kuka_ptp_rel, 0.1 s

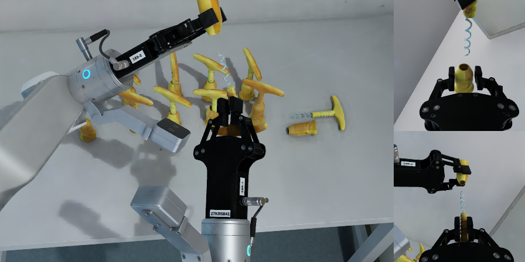R joints 29 17 -57 -114 -8 49 -50, 501 -46 348, 94 -5 35, -26 -76 60, 10. L joints -74 21 78 -48 55 -22 63, 584 -20 414, 12 -83 54, 69 -32 -65, 29. Camera 149 1 870, 52 -1 -85, -1 -100 1

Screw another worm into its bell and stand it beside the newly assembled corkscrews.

R: PTP_REL {A1 -0.17, A2 0.06, A3 -0.02, A4 -0.08, A5 0.01, A6 -0.04, A7 -0.08}
R: GRIP(0.0)
L: GRIP(0.0)
